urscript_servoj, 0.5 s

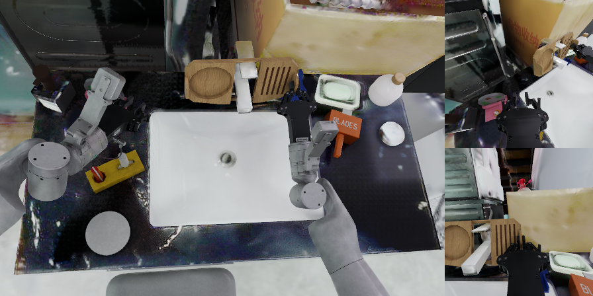R joints 4 38 -23 -89 34 -24 -16, 573 -296 292, 97 5 22, 5 -100 1, 6. L joints -45 49 58 -112 -75 34 24, 523 70 295, 73 -46 -50, -54 -84 0, 24. Camera 161 -5 1012, 34 -14 -93, -7 -99 13
servoj([0.0705, 0.6573, -0.4087, -1.5481, 0.5874, -0.4132, -0.2788]) # right
rq_move(233) # right
servoj([-0.7897, 0.8465, 1.0064, -1.9538, -1.3025, 0.5965, 0.4233]) # left
rq_move(169) # left

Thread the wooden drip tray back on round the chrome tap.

servoj([0.2019, 0.5962, -0.4226, -1.4388, 0.5919, -0.3504, -0.2344]) # right
rq_move(255) # right
rq_move(167) # left
